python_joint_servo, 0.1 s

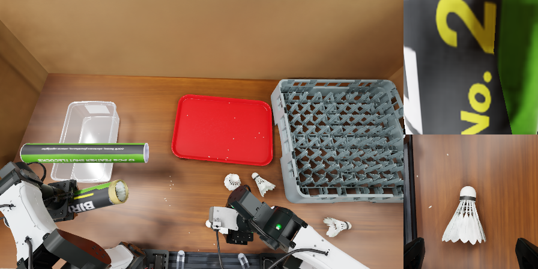R joints 50 65 44 -47 -13 -34, 123 -34 126, 3 42 -91, 100 -5 1, 74. L joints 54 90 69 -72 2 -48, 162 449 135, 0 -7 -100, 98 19 -1, 68. Camera 75 54 891, 41 0 -91, 3 -100 1
right.servo_j([0.881, 1.142, 0.767, -0.823, -0.230, -0.598])
right.gripper.move(0.074)
left.servo_j([0.940, 1.569, 1.204, -1.265, 0.037, -0.833])
left.gripper.move(0.068)

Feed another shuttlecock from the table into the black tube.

right.servo_j([0.869, 1.113, 0.700, -0.782, -0.244, -0.577])
left.gripper.move(0.027)
